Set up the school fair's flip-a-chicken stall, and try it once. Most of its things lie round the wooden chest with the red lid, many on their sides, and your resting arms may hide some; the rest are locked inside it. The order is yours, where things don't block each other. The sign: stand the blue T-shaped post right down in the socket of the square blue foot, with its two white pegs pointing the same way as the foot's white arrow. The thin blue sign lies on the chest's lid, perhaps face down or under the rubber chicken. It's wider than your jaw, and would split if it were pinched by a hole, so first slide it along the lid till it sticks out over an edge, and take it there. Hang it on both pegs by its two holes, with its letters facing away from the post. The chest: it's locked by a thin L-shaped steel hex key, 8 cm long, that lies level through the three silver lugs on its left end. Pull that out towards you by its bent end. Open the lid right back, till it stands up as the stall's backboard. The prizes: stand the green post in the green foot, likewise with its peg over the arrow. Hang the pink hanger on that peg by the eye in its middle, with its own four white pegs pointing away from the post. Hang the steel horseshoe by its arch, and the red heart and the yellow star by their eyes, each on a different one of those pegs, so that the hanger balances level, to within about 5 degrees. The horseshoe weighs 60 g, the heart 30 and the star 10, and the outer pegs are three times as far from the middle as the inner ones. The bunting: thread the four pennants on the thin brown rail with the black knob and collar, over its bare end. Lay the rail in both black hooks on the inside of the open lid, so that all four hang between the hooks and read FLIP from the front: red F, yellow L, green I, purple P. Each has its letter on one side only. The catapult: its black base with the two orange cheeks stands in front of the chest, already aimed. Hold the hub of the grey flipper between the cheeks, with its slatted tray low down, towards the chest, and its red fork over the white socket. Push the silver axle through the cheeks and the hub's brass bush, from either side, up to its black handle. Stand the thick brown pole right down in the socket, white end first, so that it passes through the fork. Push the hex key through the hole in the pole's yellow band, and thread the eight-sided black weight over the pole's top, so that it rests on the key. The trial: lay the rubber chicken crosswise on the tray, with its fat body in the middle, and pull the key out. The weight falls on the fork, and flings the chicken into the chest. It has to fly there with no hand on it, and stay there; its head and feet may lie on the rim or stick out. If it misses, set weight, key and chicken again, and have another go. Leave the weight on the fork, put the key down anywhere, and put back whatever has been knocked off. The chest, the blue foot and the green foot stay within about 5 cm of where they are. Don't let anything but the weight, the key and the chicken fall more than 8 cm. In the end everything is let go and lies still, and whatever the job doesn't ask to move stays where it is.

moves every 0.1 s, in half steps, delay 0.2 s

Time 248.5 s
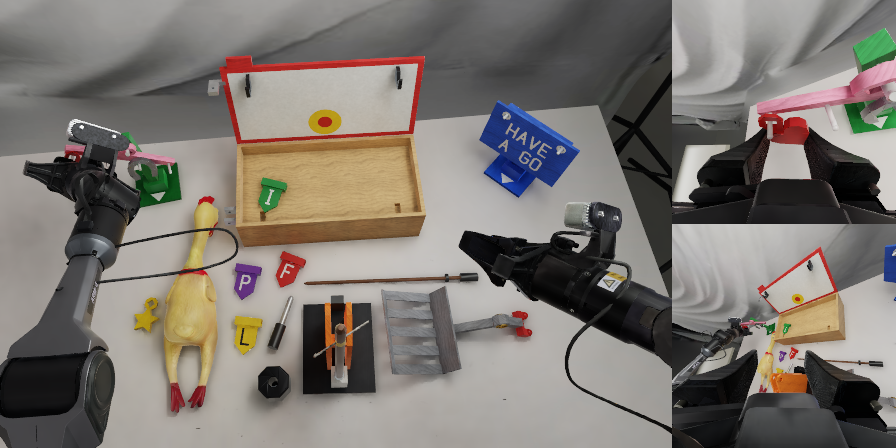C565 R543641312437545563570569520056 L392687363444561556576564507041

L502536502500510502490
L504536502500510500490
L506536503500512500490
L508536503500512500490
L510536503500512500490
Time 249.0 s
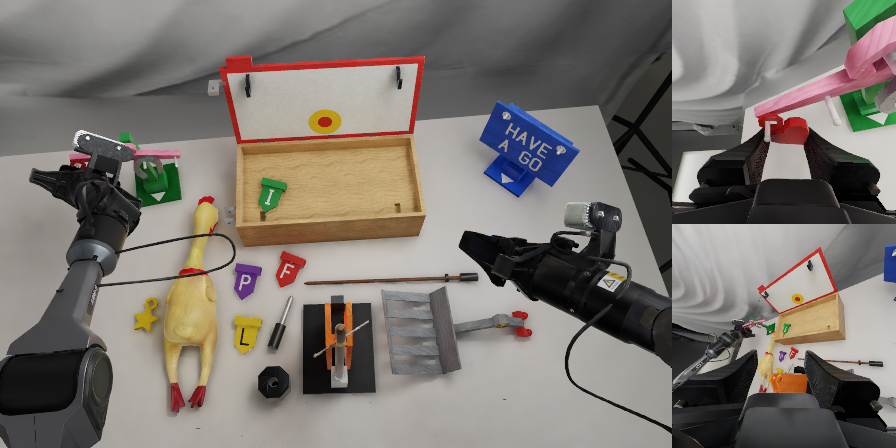C565 R543641312437545563570569520056 L392693363447560559576565503041

L512536503500512500490
L514536503500512500490
L516534503500512500490
L516532503500512500490
L518530502500512500490
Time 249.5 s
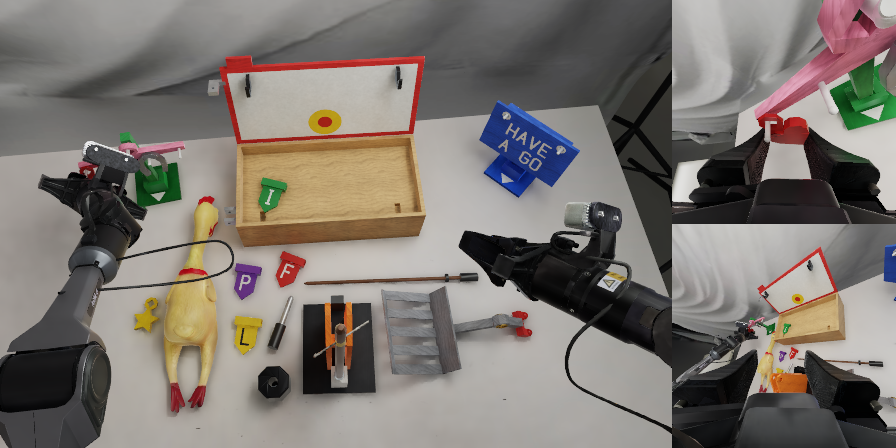C565 R543641312437545563570569520056 L393699363451560563576565498041

L514522501500508500514
L510516499498506500512
L508510499498504498509
L506510499
L506510499
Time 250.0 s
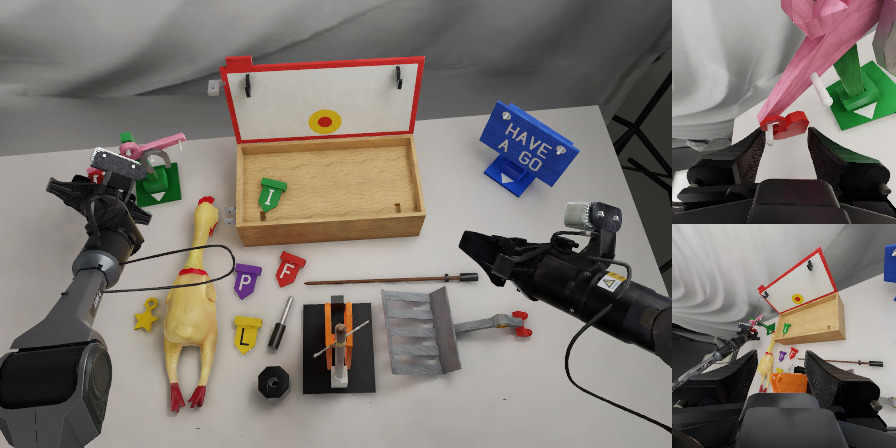C565 R543641312437545563570569520056 L395702364453559565576565495051

L506510497
L518494481
L529480466
L526472450501490492527
L525468442505482486527
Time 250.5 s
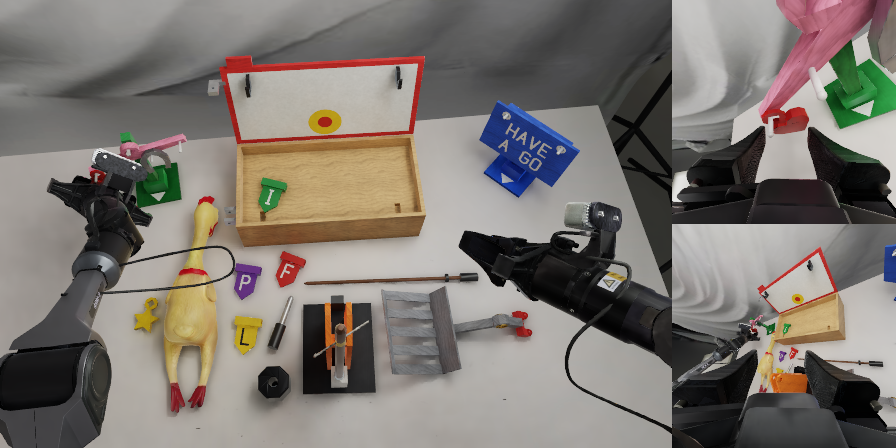C565 R543641312437545563570569520056 L395701362453560565575565494051

L505482440506470478514
L489498443504462474500
L482508448504458472500
L482516448502456472500
L484518448502456472500
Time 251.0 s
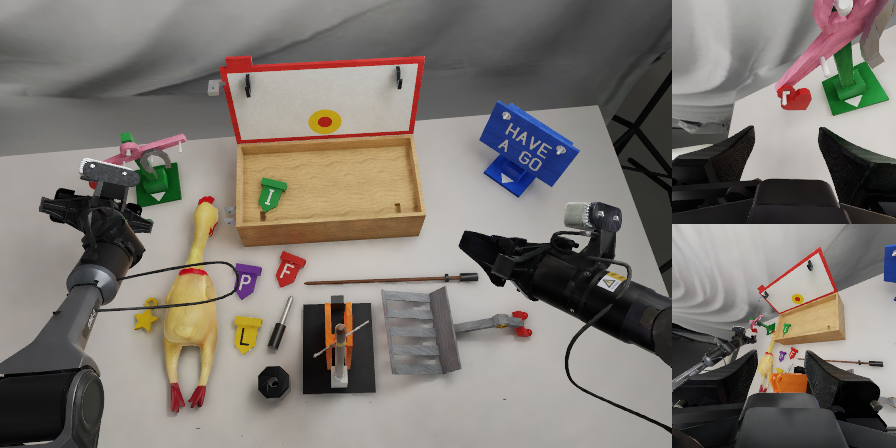C565 R543641312437545563570569520056 L396697352450564558583555511077

L486518449502458472500
L488516449505458470500
L492514449505458470500
L498516450503458470500
L502520448501458470500
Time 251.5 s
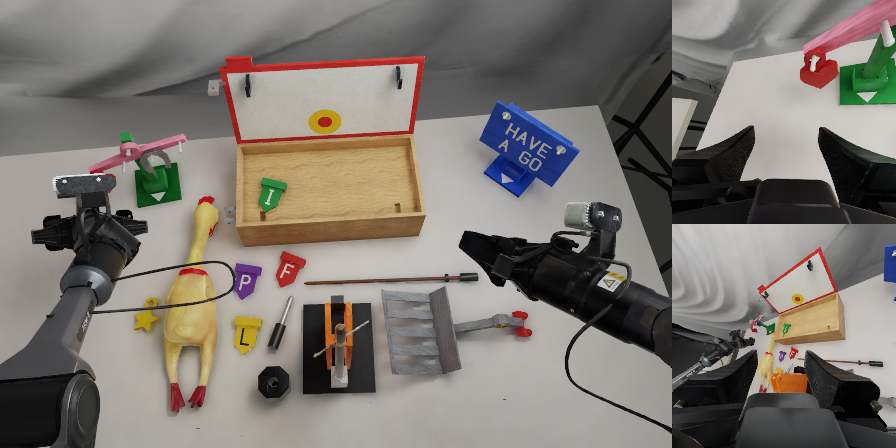C565 R543641312437545563570569520056 L394700343448573545585538536078

L506520448500458472500
L508516449502456472500
L512514451501458470500
L516516451501458470500
L520516452499458470500
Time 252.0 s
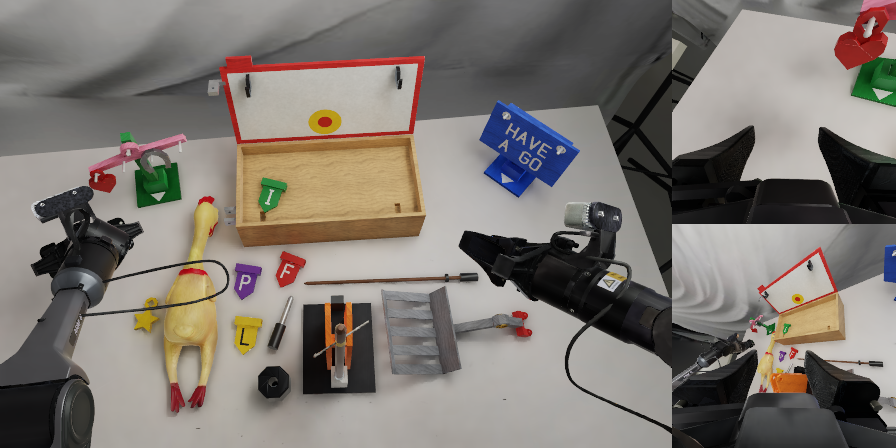C565 R543641312437545563570569520056 L395704334452582530576522560078

L526514454501458470500
L530510456499460470500
L534510457499460470500
L538508457497460470500
L540506459497460470500
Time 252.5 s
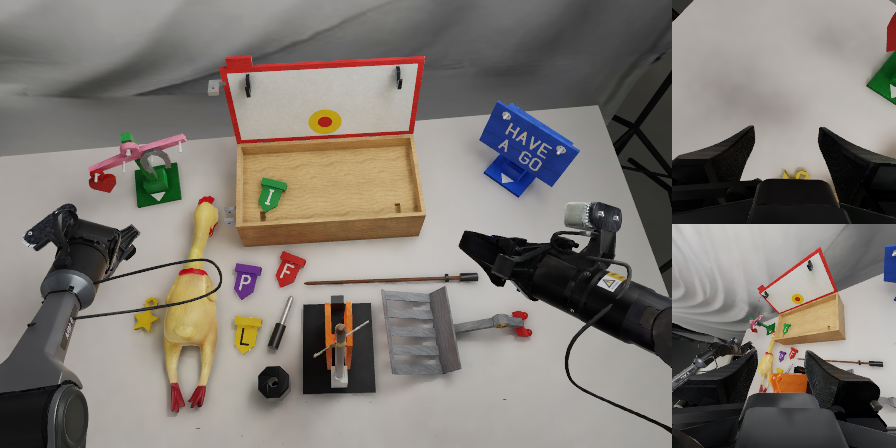C565 R543641312437545563570569520056 L400707325464592517560509580078

L543504462497460468500
L547502464497460468500
L551498466495462467500
L553496468495462467500
L538496479496474478500
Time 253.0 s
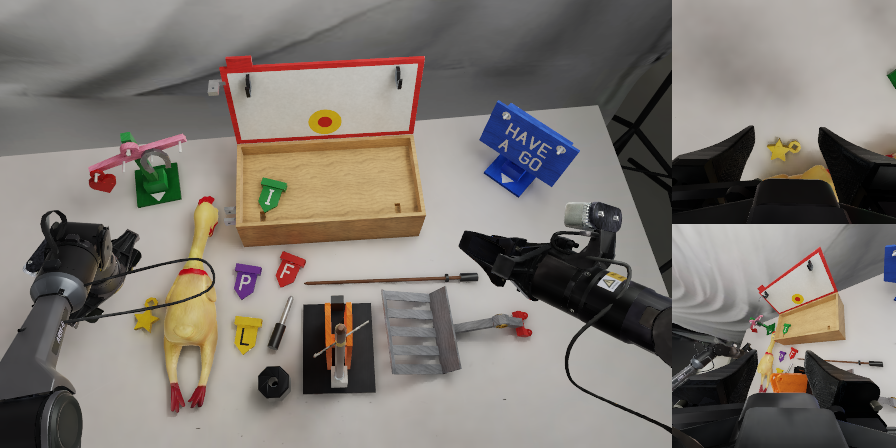C565 R543641312437545563570569520056 L408708318481598506537501593078

L534498483498478480500
L533502485498480482500
L533502485496480482500
L527504484495484486500
L515510485497490490500
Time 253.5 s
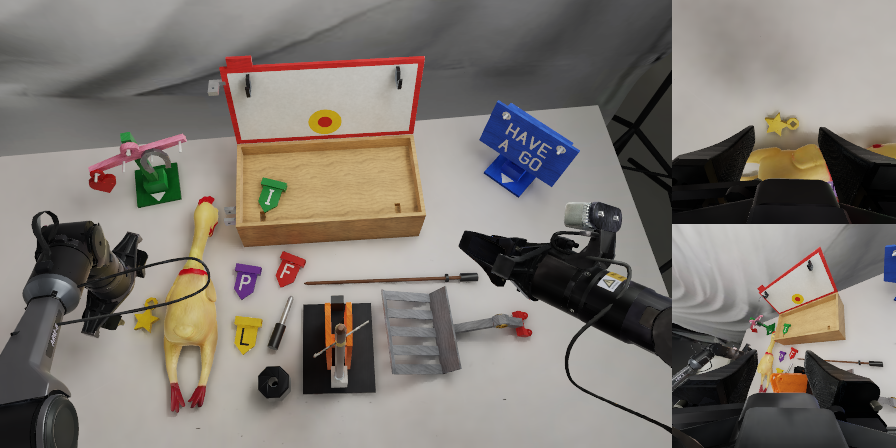C565 R543641312437545563570569520056 L416708315496600502522499598078

L507516489498494496500
L505520490
L505522492
L502524496
L502524496
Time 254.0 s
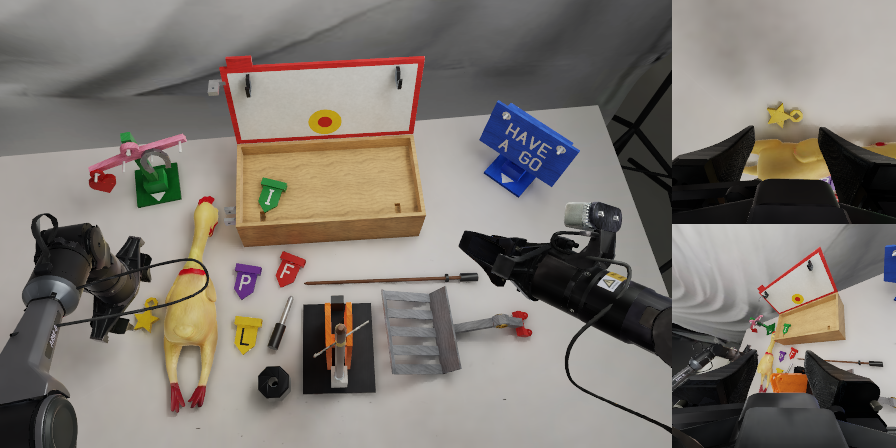C565 R543641312437545563570569520056 L418709313499600501518499598078

L503520494
L503516492
L503512492
L503510494
L503510494
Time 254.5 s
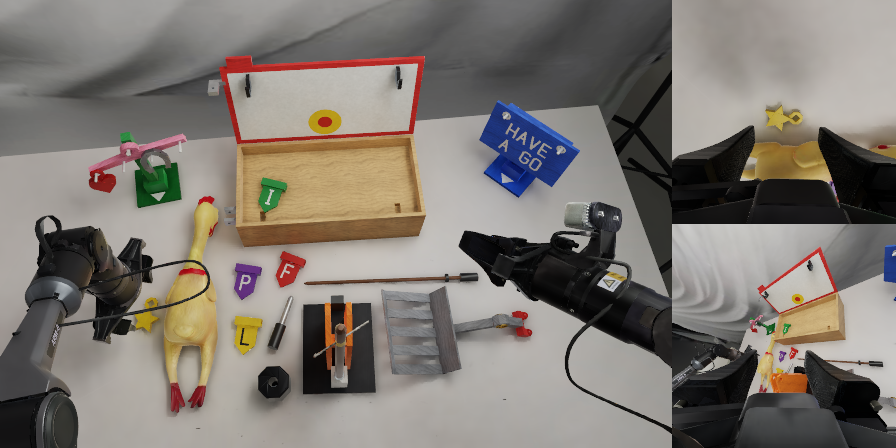C565 R543641312437545563570569520056 L418711314499600501518499598078

L503510494
L503510494
L503510494
L503510494
L502506496
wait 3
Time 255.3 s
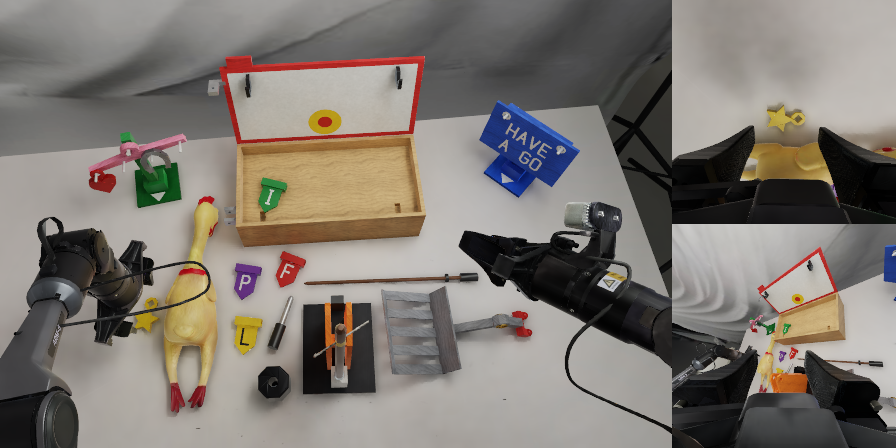C565 R543641312437545563570569520056 L418712313499600500517500599078

L500520500
L502540502
L502552502
L502556502500502500500
L500546502
L500536502
L500520502
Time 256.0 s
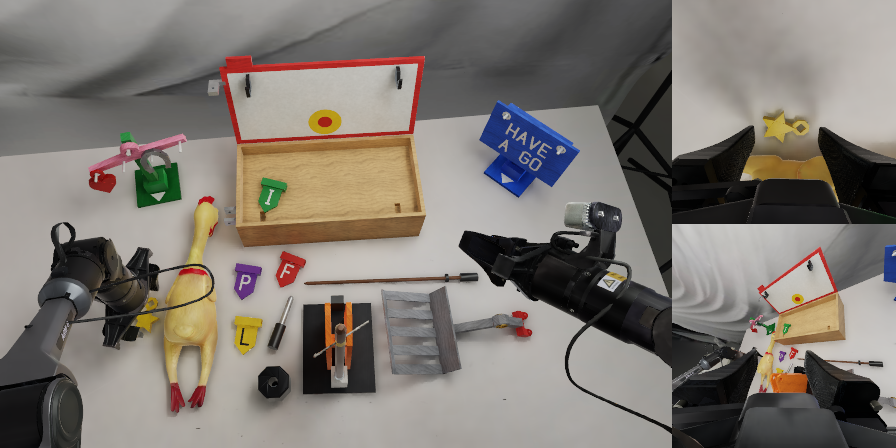C565 R543641312437545563570569520056 L418722313500600500517500599078

L500510502
hold
hold
L500500498500502500460
L500500498500502500460
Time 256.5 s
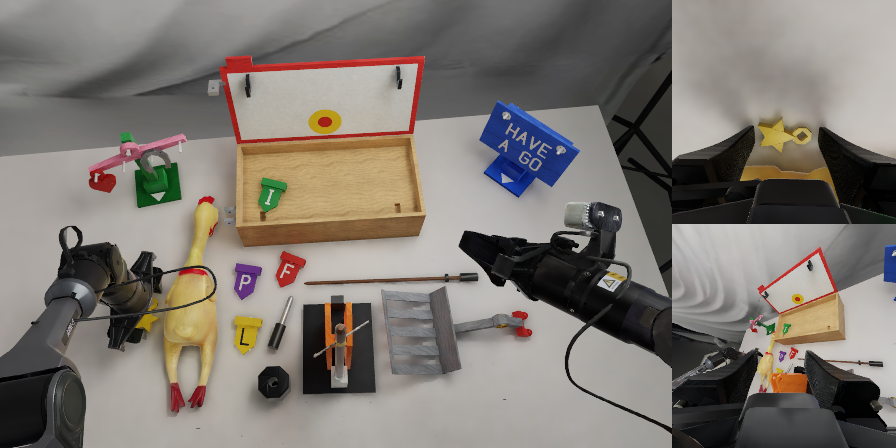C565 R543641312437545563570569520056 L418724313499600500517500599078

L500500500500502500460
L500500500500502500460
L500500500500500500460
L500500500500502500460
L500474500
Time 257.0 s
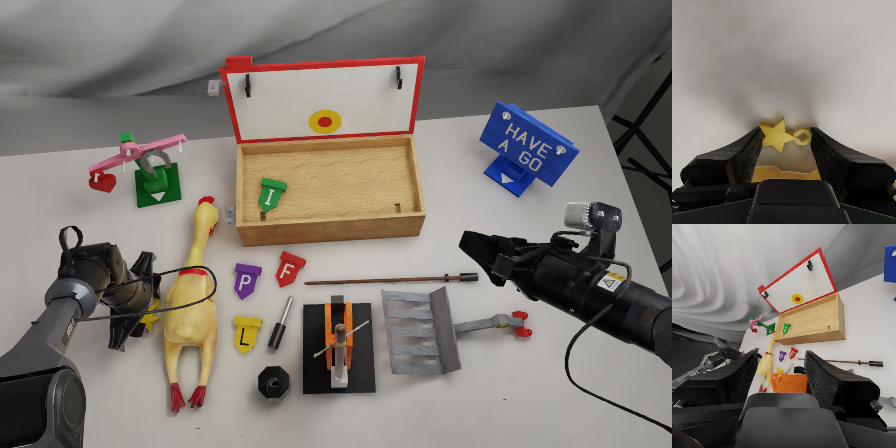C565 R543641312437545563570569520056 L418724313499600500517500599058

L500448500
L505418508510502499490
L509398515520502498490
L514396525534502497490
L518402530543502496490
L521414534547502496490
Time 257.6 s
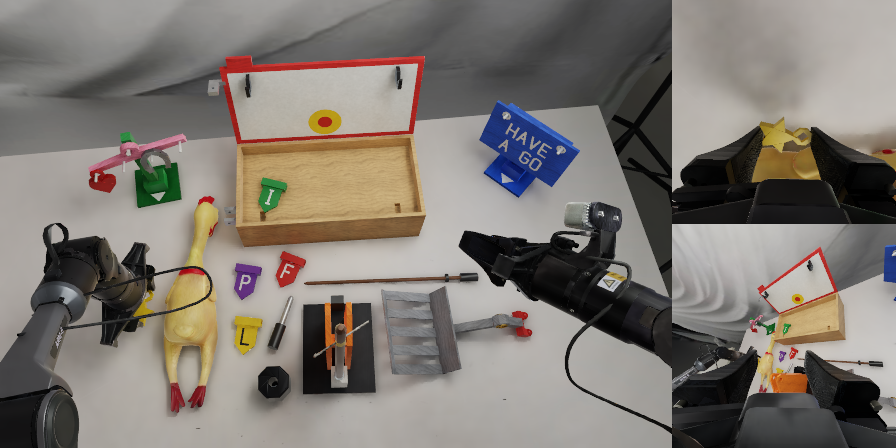C565 R543641312437545563570569520056 L419711315500600509517491598058

L523422540551502496490
L522428548552500499490
L523430554554500499490
L525436564554500499490
L526440572554498499490
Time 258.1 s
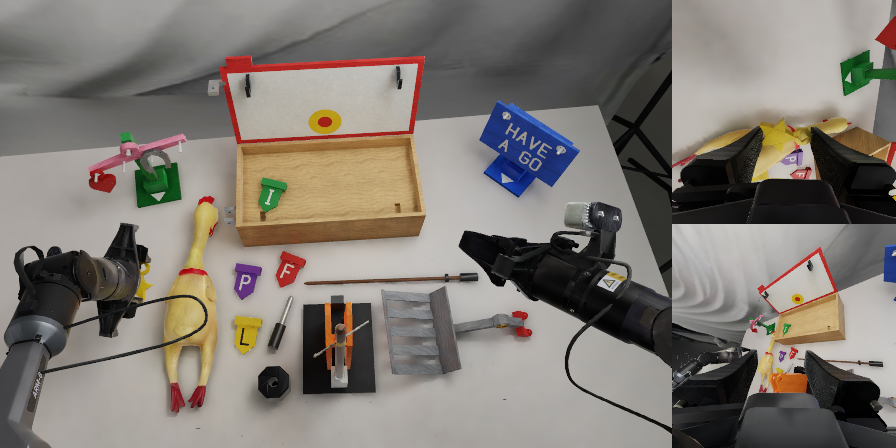C565 R543641312437545563570569520056 L423697322502591541515459590058

L525452582552496499490
L524460588550492498490
L518472568536494499490
L520484568532492499490
L522492574534490497490
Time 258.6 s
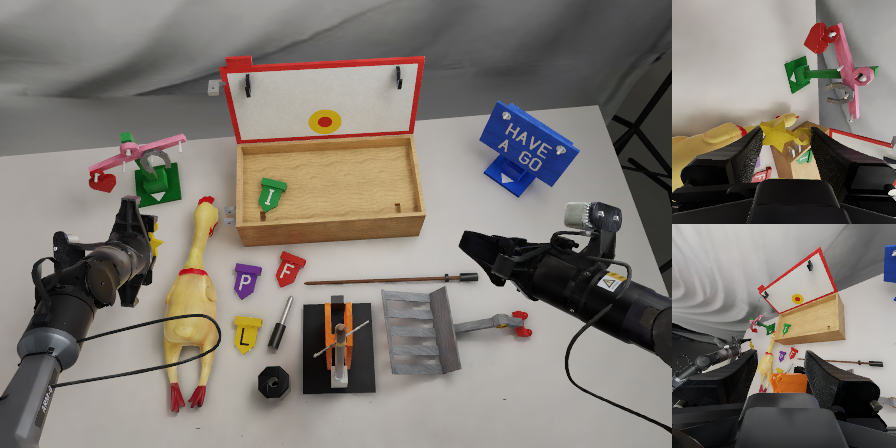C565 R543641312437545563570569520056 L427689338501573569510431572058

L520492566530490497490
L528488571537488495490
L534484571539488495490
L531482559535490495490
L530474551539486495490
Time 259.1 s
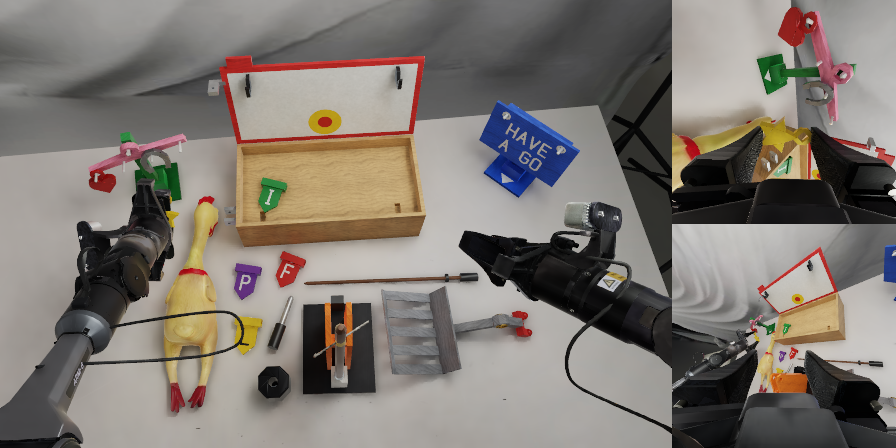C565 R543641312437545563570569520056 L432691350497558581504419558058

L528468545540484497490
L523470534532486499490
L514470527530484501490
L506466525532480501490
L500470524526484502490
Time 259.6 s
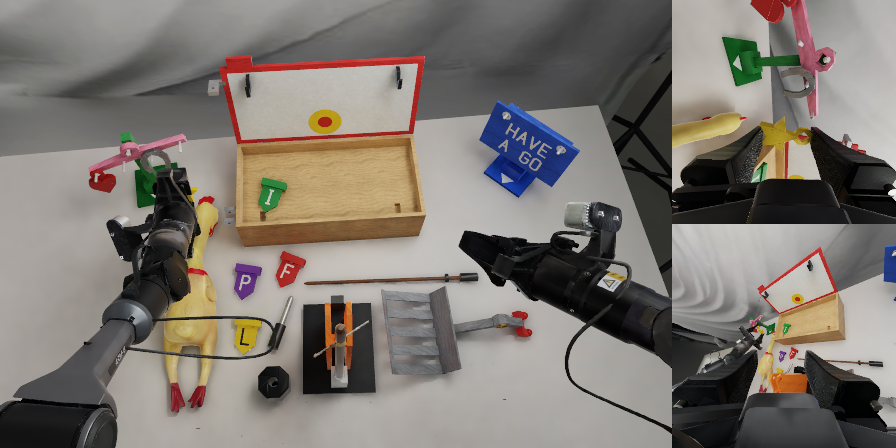C565 R543641312437545563570569520056 L437688358489540591496408539058

L496476524516492503490
L494482524510496503490
L494484524506500503490
L492484521506500503490
L494484518
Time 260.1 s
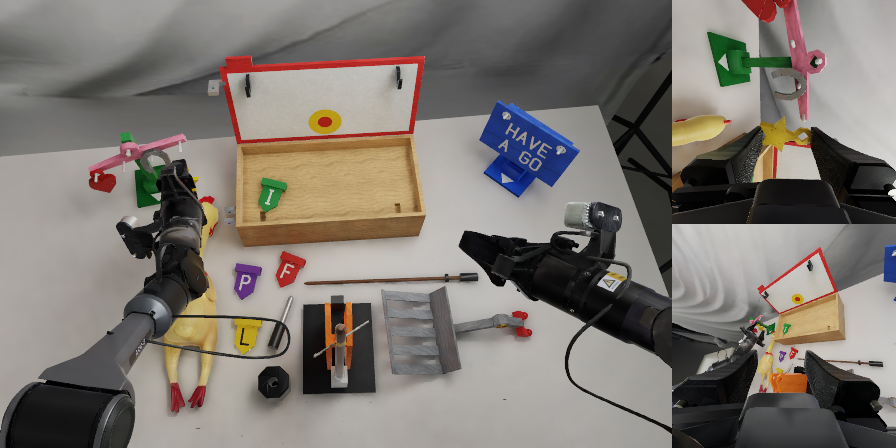C565 R543641312437545563570569520056 L437687362483531593493405531058

L497486514
L499486510
L501486508
L501486508
L501486508
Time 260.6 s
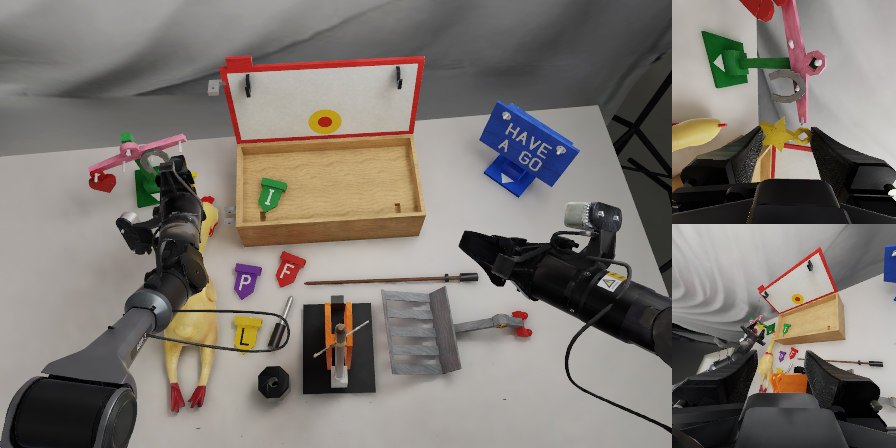C565 R543641312437545563570569520056 L436688363482531593493405530058

L501486508
L501484508
L503484506
L502488504
L502490504
L502490504
L502490504
L502490504
L502490504
L502492502
L502494502
L500496500
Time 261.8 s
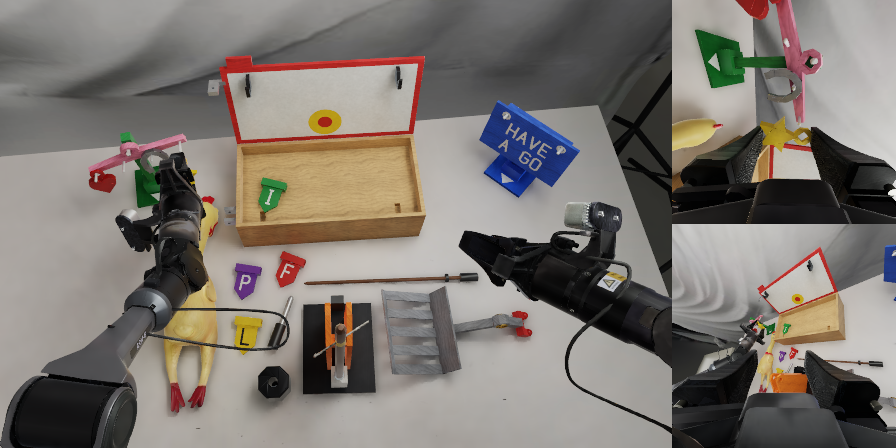C565 R543641312437545563570569520056 L436686364483529594494404529058

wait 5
L502500504500496498490
L501504510498492496490
L501508512498490496490
L499516510497490494490
L503520510497490492490
L503514506499494494490
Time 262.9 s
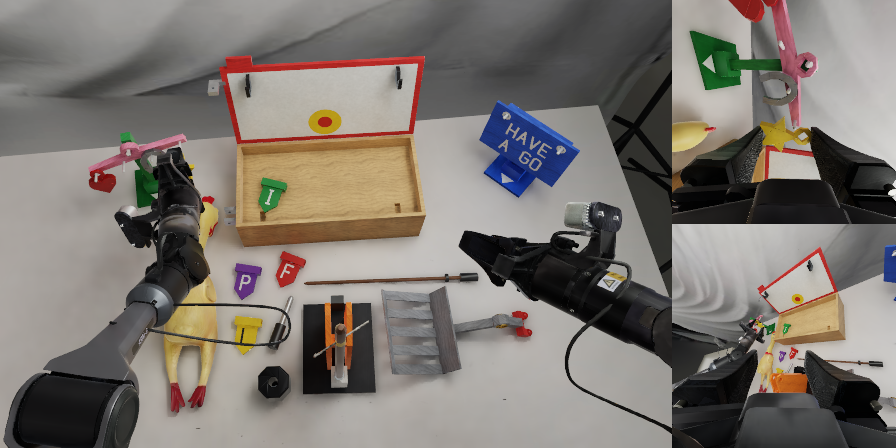C565 R543642312437545563570569520056 L435686366479529593491404528058

L504510502
L504506500
L504506500
L504506500
L504506500
L504506500
L504506500
L504504500
hold
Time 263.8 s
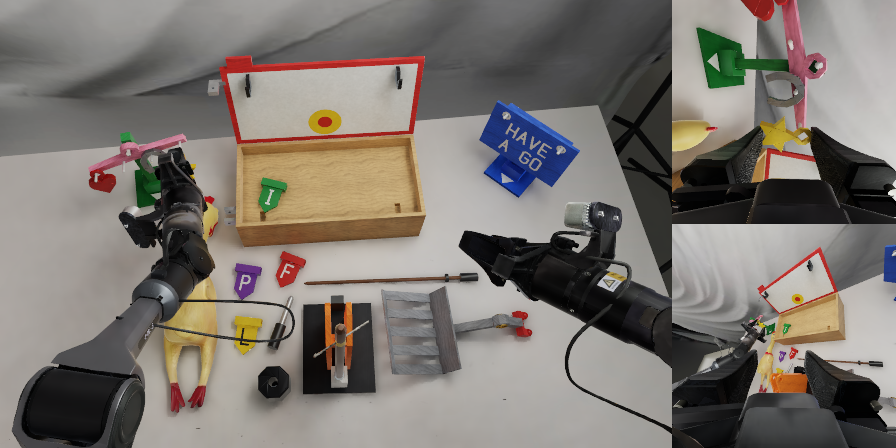C565 R543642312437545563570569520056 L435688367478531593489405529058

hold
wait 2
L498500504
L497500508
L497500510
L495500510
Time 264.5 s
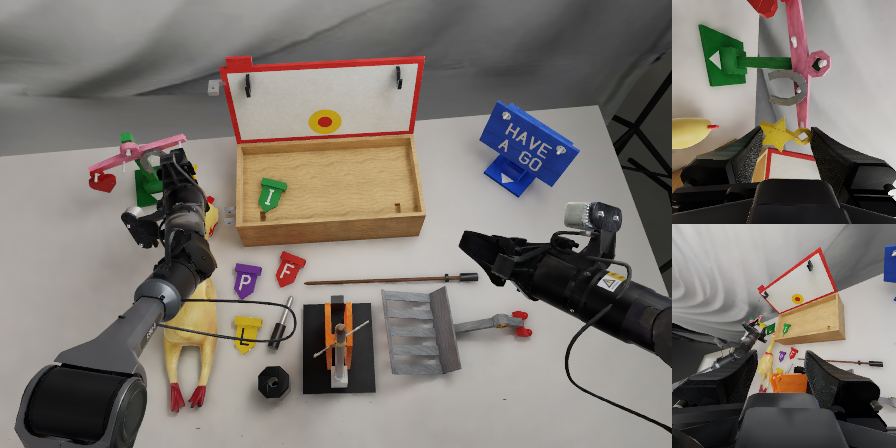C565 R543642312437545563570569520056 L436688367478531593488405529057

L495502506
L496502502
L496504500
L496504500
L496504500
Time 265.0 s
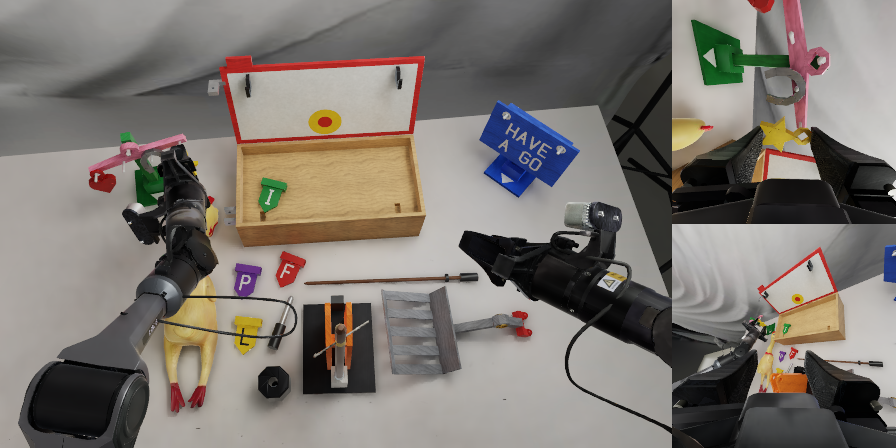C565 R543642312437545563570569520056 L436688369478530593488405528057

L496504500
L496502500
hold
hold
L498502500
L496502500
L496502500
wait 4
L498502504
L495502510498500500490
L495502514
L495502516
L495502514500498500490
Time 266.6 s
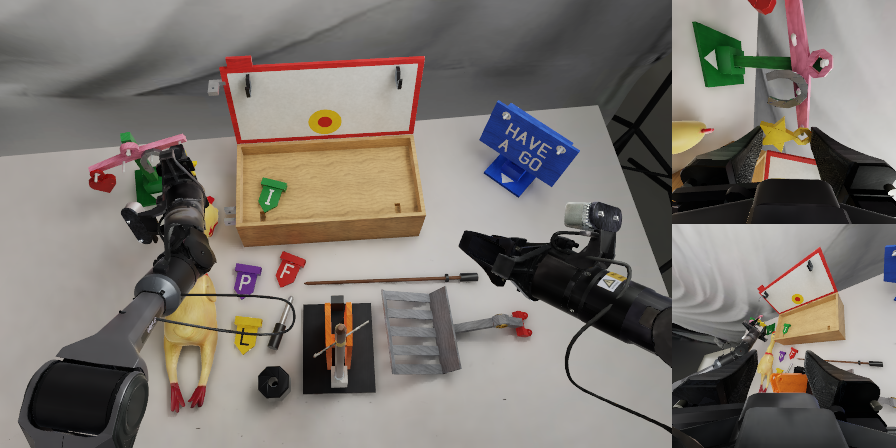C565 R543642312437545563570569520056 L435688370478531592488405529057

L495504514
L495504514500496500490
L495502516
L495502516500496500490
L495502514
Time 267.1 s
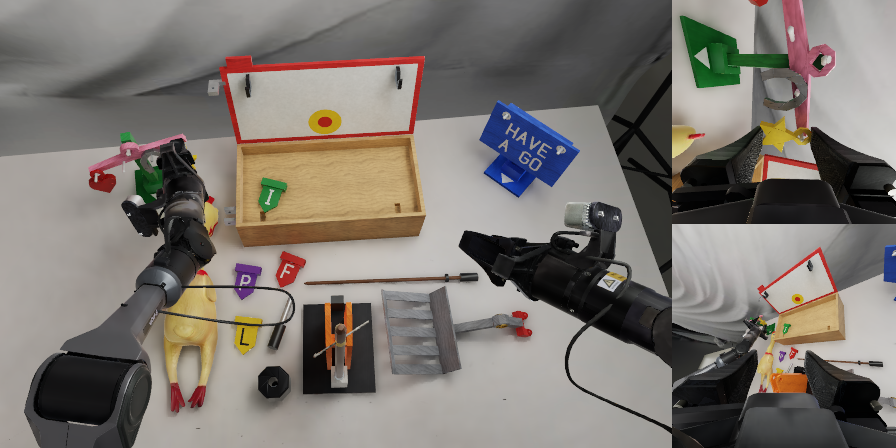C565 R543642312437545563570569520056 L435689373477531592488405529057

L495502508
L498502504
hold
hold
hold
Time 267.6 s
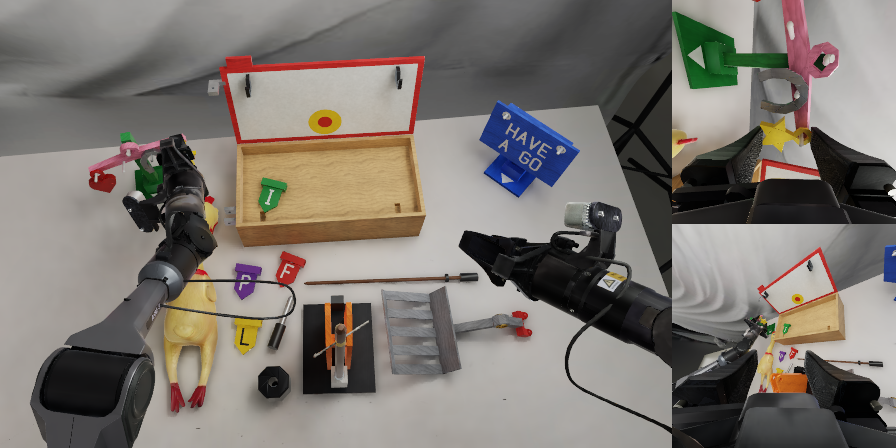C565 R543642312437545563570569520056 L434689375476531592488405528057

hold
R498514504501494492478 L500506500500498500490
R497526510502488482478 L500510500
R497540516503482470489 L500516500502496500490
R494550518503476464500 L498518500
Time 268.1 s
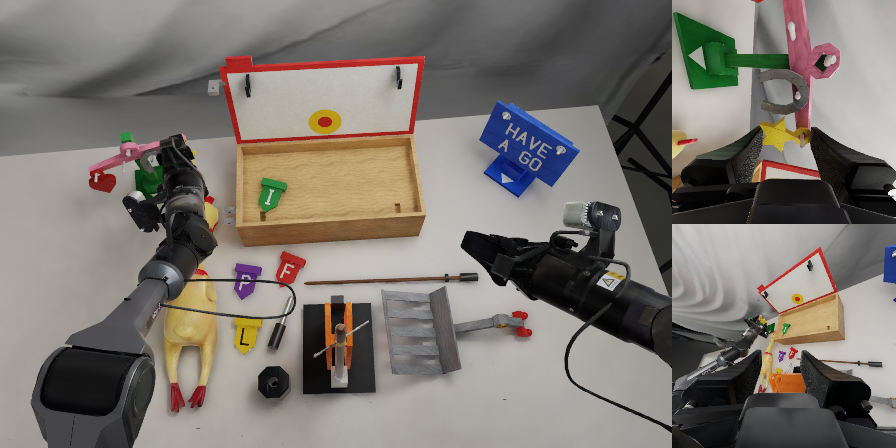C565 R543643313437547562571566522036 L434690375476531592487405529057

R495556514503472460500 L496518500502494498490
R493558511501468460500 L496518498502494498490
R495558510501466460500 L500510498502496500514
R497558510501466462500 L502502498502496500512
R499560508501466462500 L508494483502498498509
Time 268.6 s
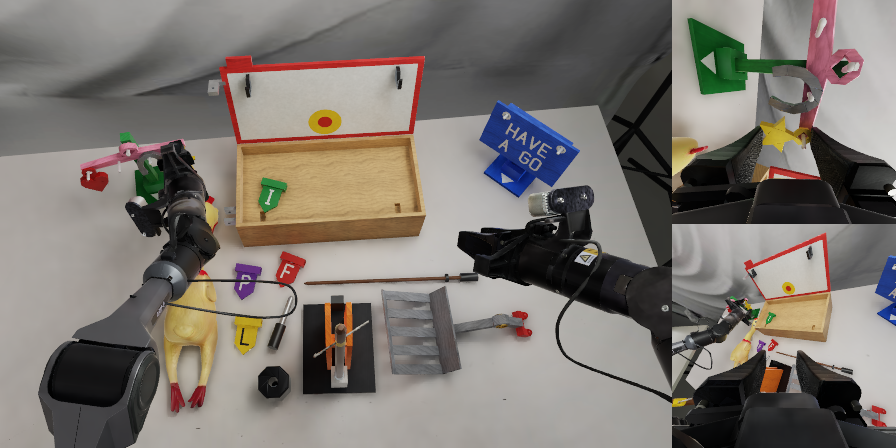C565 R544653318442561554581545536036 L432694375473531591487405529059

R499560508499466462500 L513486469
R501560506499466464500 L516482455
R503560506499464464500 L518476449
R506560505499464464500 L516476455
R506558505497464466500 L513480463
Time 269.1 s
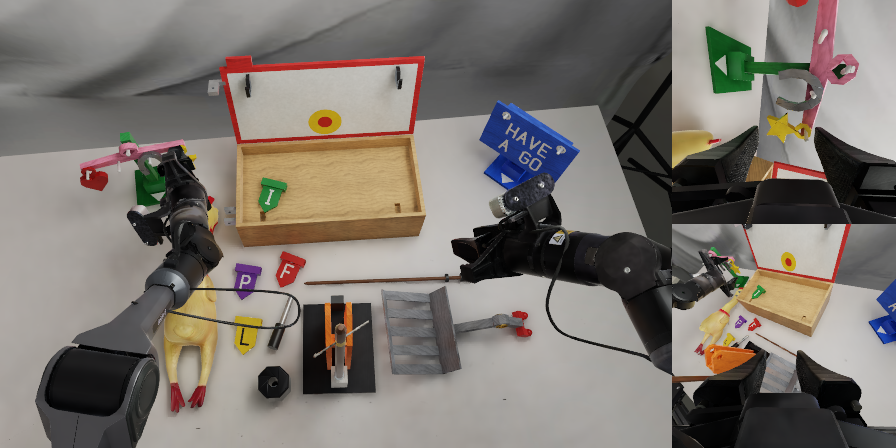C565 R546665322449575542580524555036 L434693369472532590486405529068

R508558503497462466500 L510486477
R508558503495462465500 L505490486
R510558501495462465500 L503492492
R512558501495462467500 L503492494
R516558501495462469500 L503492494
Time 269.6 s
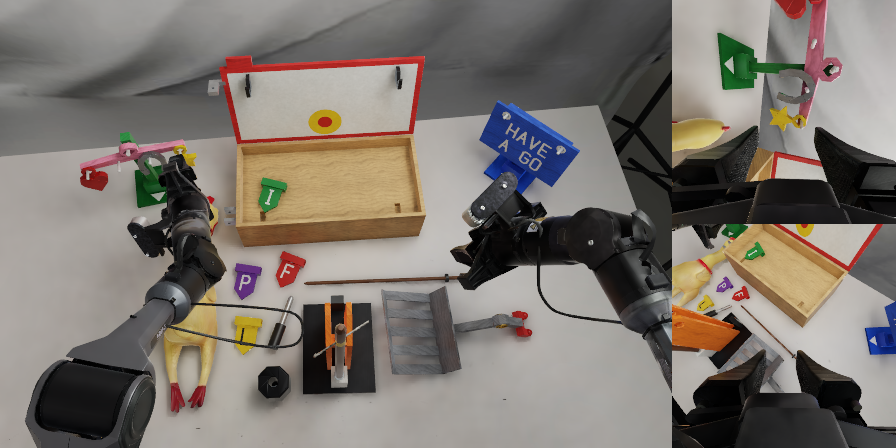C565 R548677324460586530568506573036 L436692365472532591486405529068

R516556501493460469500 L503492494
R516556499493460469500 L503492494
R518554500491460469500 L503492494
R520554498491460469500 L503492494
R520554498491460469500 L504494496
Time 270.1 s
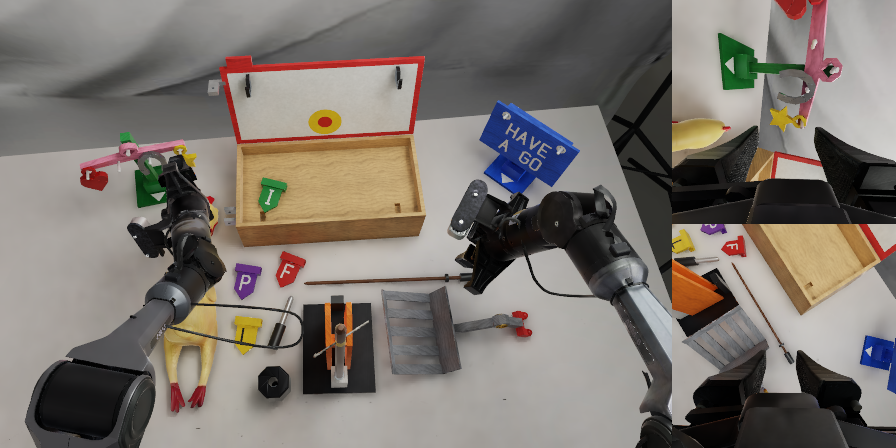C565 R552689327472594519547496588036 L435691365472532591486405529068

R522552498490460471500 L504496498
R522552498488460471500 L502496498
R524550498486460471500
R524550496486460471500
R522546496488466475500
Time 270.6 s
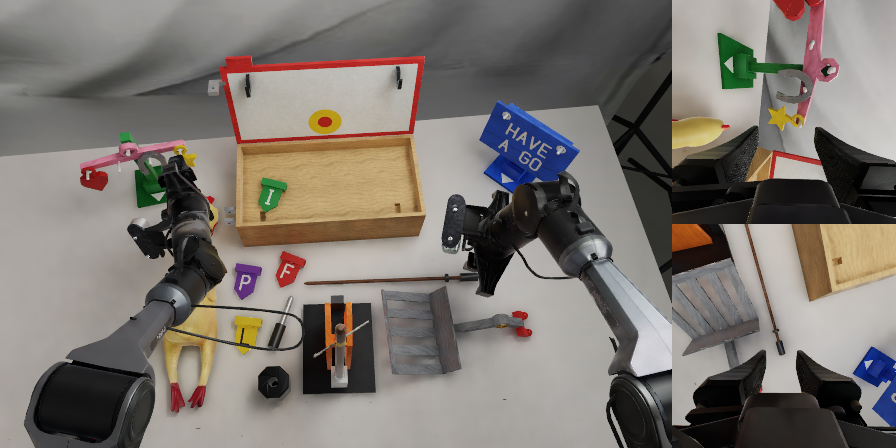C565 R557699329488599508520494598036 L436691364472531591485405528068

R518540496490472481500
R515534493491478485500
R511526493491482487500
R505516492493488491500
R501514492494494495500
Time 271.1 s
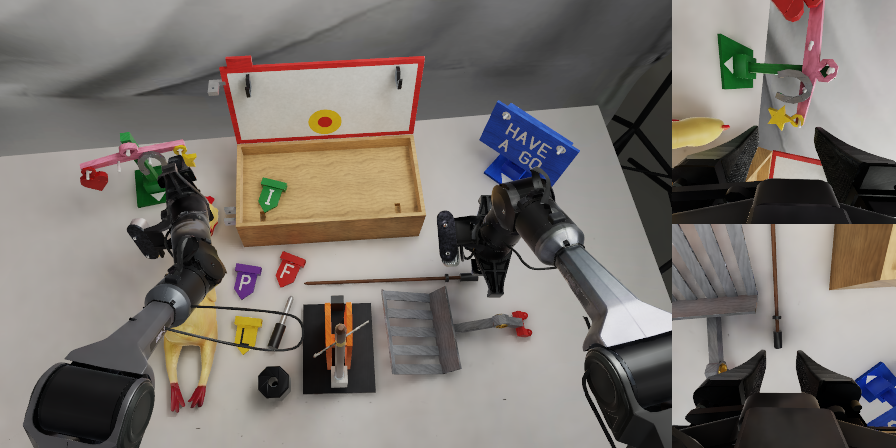C565 R561708330499600502501498600036 L436691364472531591485405528068

R499514490496496498500
R499516490
R499520490
R499524488
R501520490
